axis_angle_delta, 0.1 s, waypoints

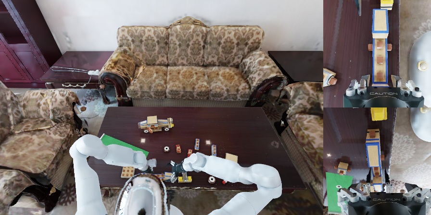R 392 -37 129, 1 71 -71, -100 1 0, 100. L 406 51 28, 1 -26 -97, -100 -4 0, 50. Camera -81 -59 1262, 70 4 -71, 3 -100 -3

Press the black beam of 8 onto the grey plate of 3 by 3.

right position: 0.0 0.0 0.0; rotation: 0.17 -0.16 -0.97 0.4; gripper: 10.1
left position: 0.1 0.2 -0.3; rotation: -0.40 -0.26 0.88 0.7; gripper: 5.0
